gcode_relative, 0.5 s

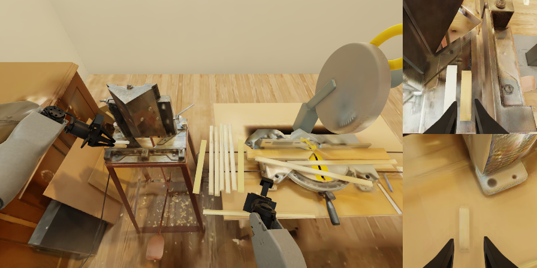R 412 -166 29, 52 -20 -83, -34 -94 1, 30. L 590 414 161, -4 -73 -68, -100 -2 7, 18. Base. Head 0 56. Camera 163 63 823, 58 0 -81, 1 -100 1

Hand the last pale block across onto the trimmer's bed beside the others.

T1 G91 G1 X0.9 Y1.2 Z-10.7 A0.3 B0.1 C-0.2 S32.2
T2 G91 G1 X0.0 Y0.0 Z0.0 A0.0 B0.0 C0.0 S18.0
